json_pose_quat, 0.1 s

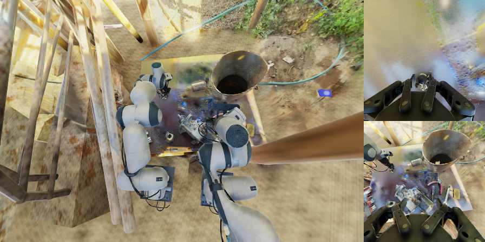R 347 -150 397, 49 0 -87, 2 -100 1, 89. L 716 260 27, -1 0 -100, -31 -95 1, 46. Camera 65 -9 1125, 33 7 -94, 10 -99 -4
{"right": {"position": [0.347, -0.150, 0.397], "rotation": [0.002, 0.967, 0.010, 0.254], "gripper": 0.089}, "left": {"position": [0.716, 0.260, 0.027], "rotation": [0.003, 0.988, -0.154, -0.004], "gripper": 0.046}}

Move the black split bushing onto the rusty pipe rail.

{"left": {"position": [0.716, 0.260, 0.026], "rotation": [0.002, 0.988, -0.155, -0.004]}}
